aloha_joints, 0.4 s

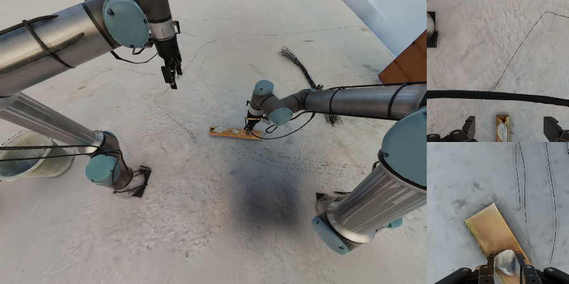R joints 123 -71 111 -130 -90 -27, 379 -103 50, 0 0 -100, -87 50 0, 30. L joints 39 -98 92 -84 -90 38, 373 258 362, 0 0 -100, 100 2 0, 87. Camera -118 20 747, 49 10 -87, 14 -99 -3
[0.672, -1.708, 1.597, -1.458, -1.573, 0.660, 0.99, 2.147, -1.236, 1.930, -2.263, -1.569, -0.468, 0.34]

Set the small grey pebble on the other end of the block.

[0.672, -1.708, 1.597, -1.458, -1.573, 0.660, 1.00, 2.147, -1.228, 1.934, -2.274, -1.573, -0.467, 0.64]
